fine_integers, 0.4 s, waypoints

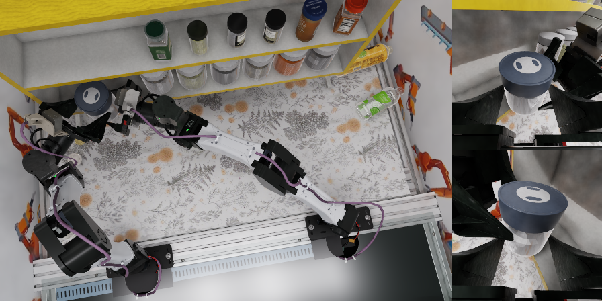R 419 291 201, 38 92 5, 91 -39 13, 84. L 417 326 230, 72 -69 12, -70 -71 7, 86. Camera 36 42 1130, 22 -4 -98, -18 -98 0
41902,29060,20099,-14086,-10829,-16182,8413,41686,32600,23009,16479,-5936,18142,8608

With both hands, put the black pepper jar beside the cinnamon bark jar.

44176,28556,19607,-14131,-10843,-16252,7192,44059,32020,22518,16416,-6123,18007,7238
